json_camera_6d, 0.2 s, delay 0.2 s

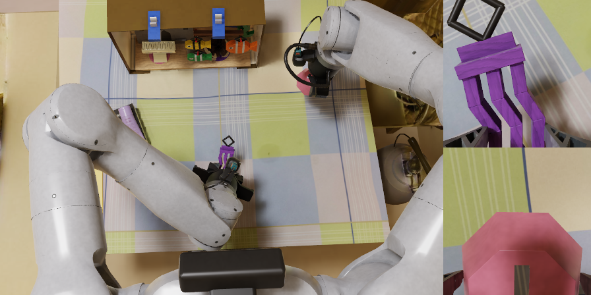R 215 -159 1053, -6 20 98, 10 -97 21, 65. L 6 54 1059, 7 -34 94, 92 39 7, 30. Camera 1116, 0 -22 -98
{"right": {"position": [0.215, -0.159, 1.053], "rotation": [-0.993, -0.112, -0.041, 0.101, -0.973, 0.209], "gripper": 0.065}, "left": {"position": [0.006, 0.054, 1.059], "rotation": [0.392, -0.856, -0.338, 0.917, 0.391, 0.072], "gripper": 0.030}}

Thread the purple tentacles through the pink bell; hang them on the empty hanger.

{"right": {"position": [0.194, -0.157, 1.039], "rotation": [-0.991, -0.124, -0.048, 0.111, -0.971, 0.210], "gripper": 0.055}, "left": {"position": [0.006, 0.037, 1.060], "rotation": [0.405, -0.811, -0.423, 0.911, 0.398, 0.109], "gripper": 0.000}}
